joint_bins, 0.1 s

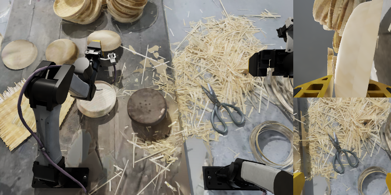R joints -12 77 99 -83 -6 -10, 279 -350 321, 49 1 -87, 1 -100 -1, 94. L joints -10 138 58 80 -1 90, 550 214 76, 99 -16 0, 0 0 -100, 22. Camera -23 -14 801, 40 2 -92, 0 -100 -2

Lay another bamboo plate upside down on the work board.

128 128 128 128 128 128 255 128 119 125 109 129 128 93
